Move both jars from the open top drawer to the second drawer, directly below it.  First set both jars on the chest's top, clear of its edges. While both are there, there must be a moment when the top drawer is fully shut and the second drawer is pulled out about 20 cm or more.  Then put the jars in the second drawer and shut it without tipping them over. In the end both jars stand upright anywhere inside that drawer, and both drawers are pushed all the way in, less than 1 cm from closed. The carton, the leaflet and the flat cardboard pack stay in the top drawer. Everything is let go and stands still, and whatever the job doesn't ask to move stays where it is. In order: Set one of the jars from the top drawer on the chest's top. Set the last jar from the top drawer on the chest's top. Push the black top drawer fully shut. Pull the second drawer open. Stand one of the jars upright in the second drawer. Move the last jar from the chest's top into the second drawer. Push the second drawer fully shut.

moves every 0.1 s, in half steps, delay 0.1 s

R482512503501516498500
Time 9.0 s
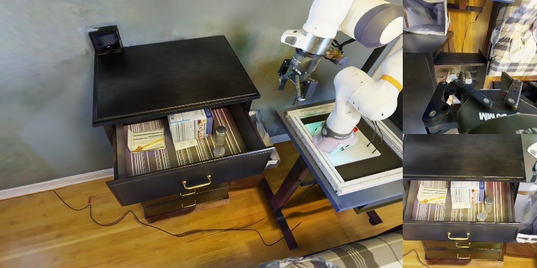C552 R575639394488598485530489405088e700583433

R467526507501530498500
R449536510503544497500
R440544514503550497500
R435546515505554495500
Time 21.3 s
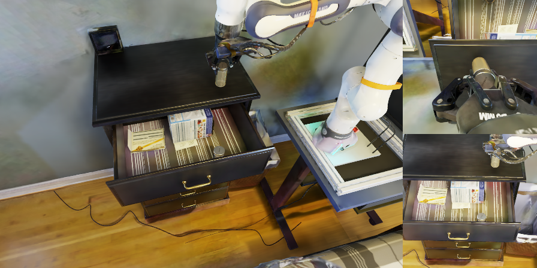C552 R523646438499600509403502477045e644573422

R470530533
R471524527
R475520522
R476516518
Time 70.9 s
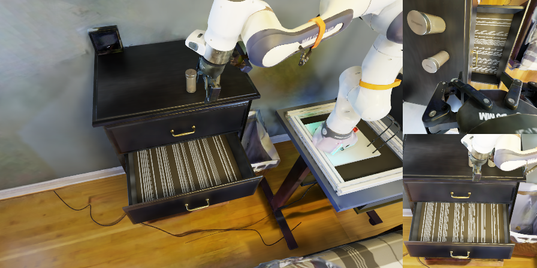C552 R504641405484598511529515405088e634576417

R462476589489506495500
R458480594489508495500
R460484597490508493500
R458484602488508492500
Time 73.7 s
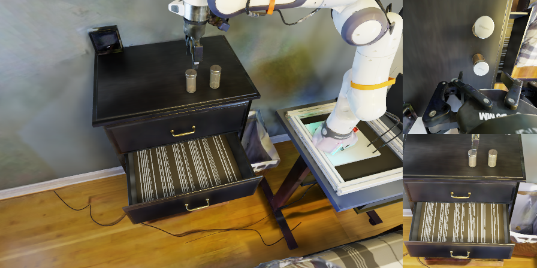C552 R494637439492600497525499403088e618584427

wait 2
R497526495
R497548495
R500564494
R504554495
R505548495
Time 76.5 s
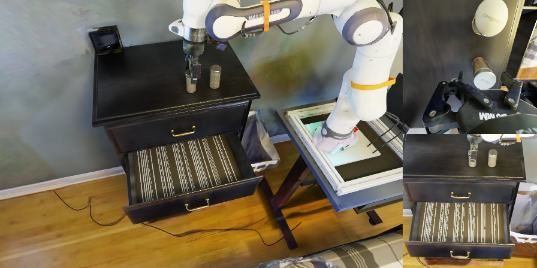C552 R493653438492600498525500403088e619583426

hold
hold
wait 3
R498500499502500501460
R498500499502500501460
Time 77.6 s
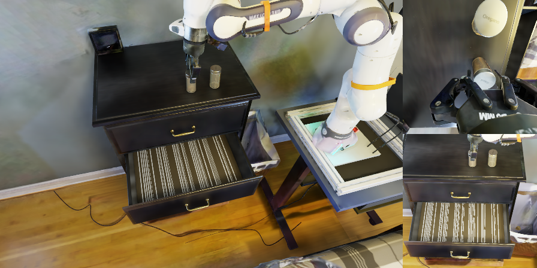C552 R493653438492600498525500403050e619583426

R499500502501500498460
R499500502501500498460
R499500502501500498460
hold
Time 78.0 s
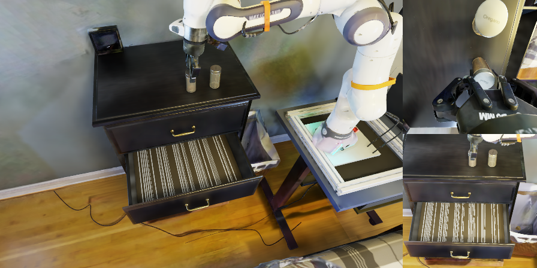C552 R493653438492600498525500403045e619583426

hold
hold
hold
hold
hold
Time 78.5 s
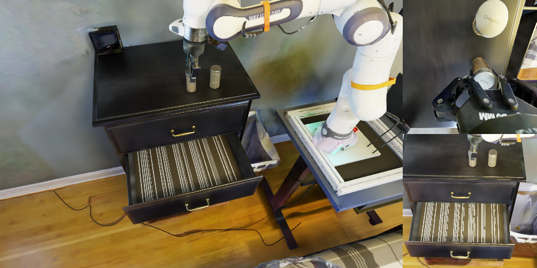C552 R493653438492600498525500403045e619583426

hold
hold
hold
hold
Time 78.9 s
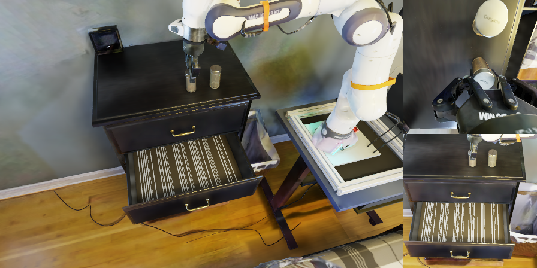C552 R493653438493600498525500403045e618584426

R507458483
R514414466
R521414440
R529428421
R537454409
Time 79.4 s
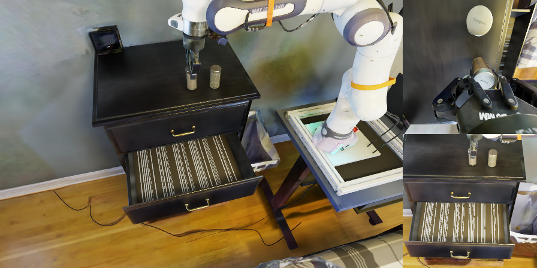C552 R494644432493600498525500403045e619583425

R535476429
R539496430
R543508429
R548514420
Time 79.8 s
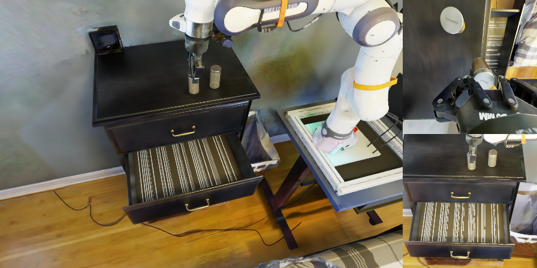C552 R497642420494600498525499403045e622581422

R542510433
R538518434500500506490
R536526433502500509490
R535538427502500509490
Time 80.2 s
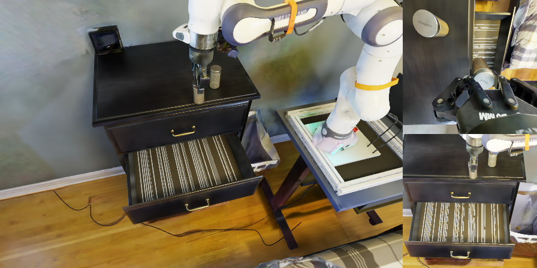C552 R501644410496600498525499403045e625580420

R532532440502500509490
R531542444500500508490
R527550448500500508490
R529560444500500508490
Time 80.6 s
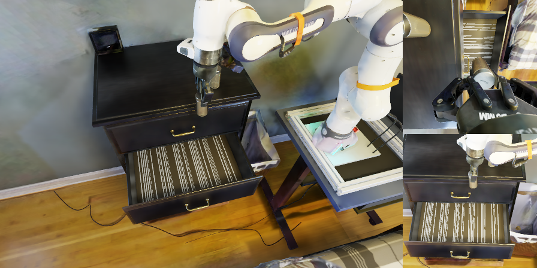C552 R504650401495600498525499403045e627579418

R525548455500500506490
R525554457500500506490
R522558460500500508490
R520570458500500508490
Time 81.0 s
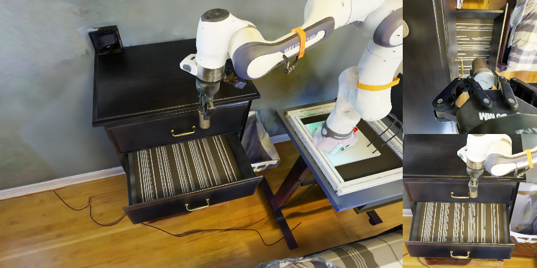C552 R507659393496600498525499403045e628579416

R518558466500500508490
R515566469500500508490
R512572472500500508490
R512584472500500508490
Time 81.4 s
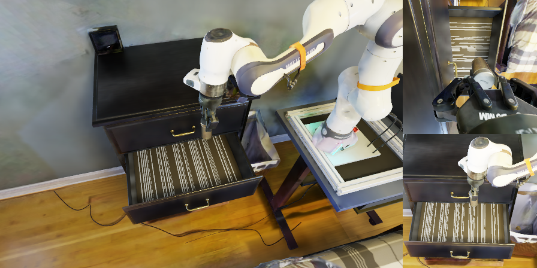C552 R509671387495600498525500403045e627579415

R510568478500500506490
R507572481500500506490
R504576485498502508490
R504584487498502508490
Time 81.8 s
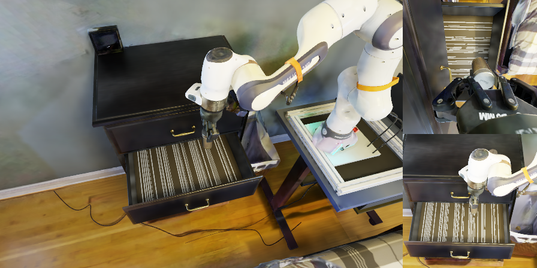C552 R510681385495600499525500403045e625580414

R505570491498500508490
R506572493500500506490
R504576495500500506490
R503584497498500508490
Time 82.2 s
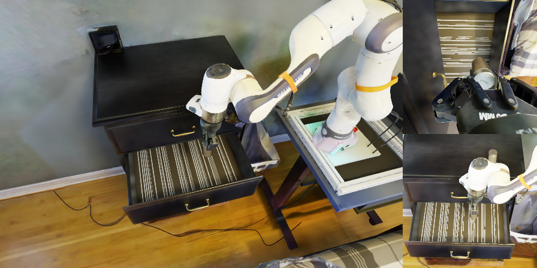C552 R510693384495600499525500403045e621582414

R503568497498500508490
R502572499498500506490
R502574501500502506490
R501582502500502508490
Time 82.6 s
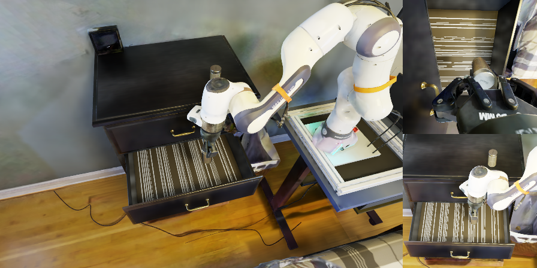C552 R510706383495600499525500403045e616585413

R501566502498502508490
R502572501498500506490
R502574501498500506490
R500582500500500508490
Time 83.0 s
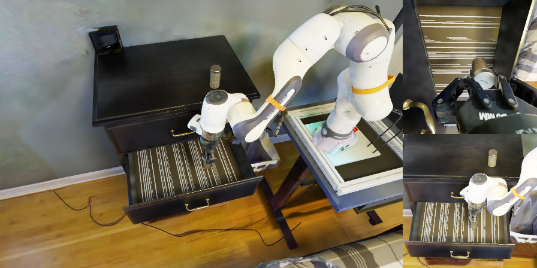C552 R510718383495600499525500403045e610589413

R500566500500500508490
R502570501500502506490
R500572500498502506490
R498578501498502508490
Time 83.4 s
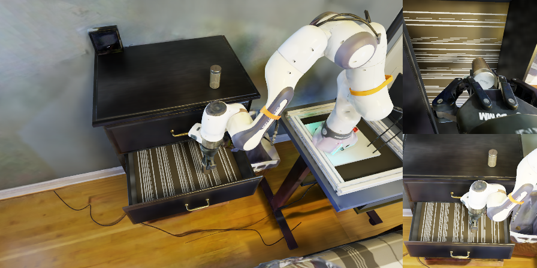C552 R511730383495600499525500403045e604595412

R496562501498500508490
R496562501498500508490
R492554498498502506490
R490548497500502506490
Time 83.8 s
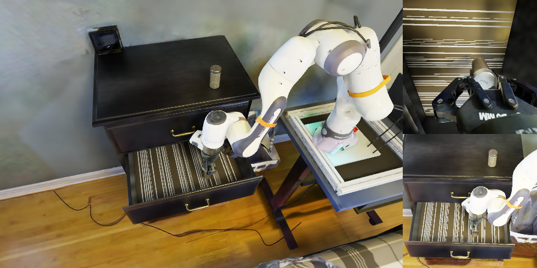C552 R512742384495600498525500403045e599600411

R488540499500502508490
R488532497500500508490
R488524499498500508490
R490518499498502508490
